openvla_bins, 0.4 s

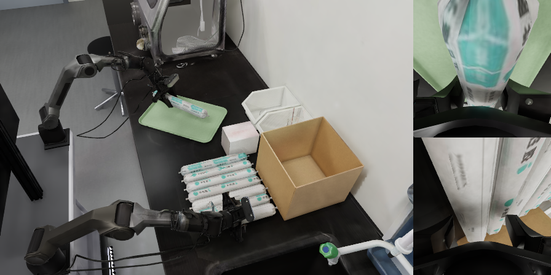R 120 272 1145, 48 6 87, -26 -94 21, 67. L -161 -169 1540, 49 73 47, 47 -68 57, 39. Camera 1039, 0 -71 -70

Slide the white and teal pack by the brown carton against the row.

127 132 107 129 125 130 196 127 137 92 161 157 147 78
